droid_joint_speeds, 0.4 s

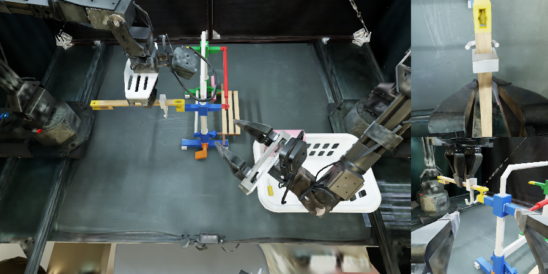R joints 46 23 25 79 -95 -44, -134 -41 223, 61 77 18, 78 -62 3, 59. L joints -7 -3 7 -1 85 -8, -44 142 219, -2 0 -100, -100 0 2, 13. Camera -399 -5 674, 50 2 -87, 1 -100 -2

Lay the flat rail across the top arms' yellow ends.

[0.00, 0.00, 0.00, 0.00, 0.00, 0.00, 0.00, 0.00, 0.00, 0.05, 0.00, -0.05, 0.00, 1.00]
